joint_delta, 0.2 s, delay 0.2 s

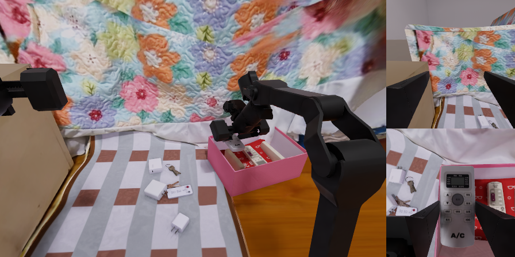R joints 7 105 89 -47 -11 -8, 441 -165 156, 43 24 -87, 32 -94 -10, 49. L joints 5 37 62 -23 0 0, 246 271 445, 100 9 4, 9 -100 -1, 86. Camera -121 -22 569, 84 -2 -55, -3 -100 0

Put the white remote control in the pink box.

R345555386661480336456 L502508504495504497500
